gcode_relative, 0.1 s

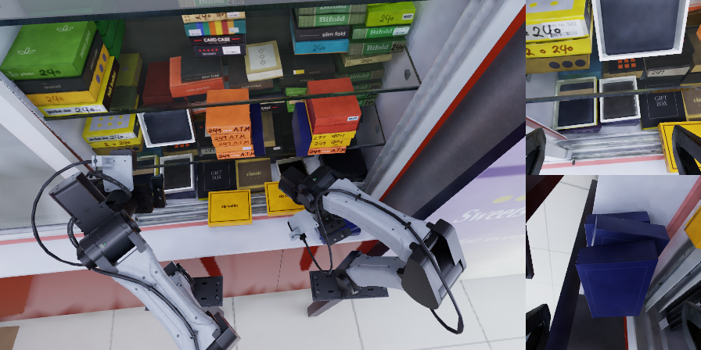R 148 -180 121, 12 -36 -93, 95 32 -1, 98. L 194 279 313, 84 1 -54, 0 -100 -2, 97. Camera -147 15 896, 50 -2 -87, -5 -100 -1

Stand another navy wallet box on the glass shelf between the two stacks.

T1 G91 G1 X0.0 Y0.0 Z0.0 A0.0 B0.0 C0.0 S98.2
T2 G91 G1 X0.0 Y0.0 Z0.0 A0.0 B0.0 C0.0 S98.0
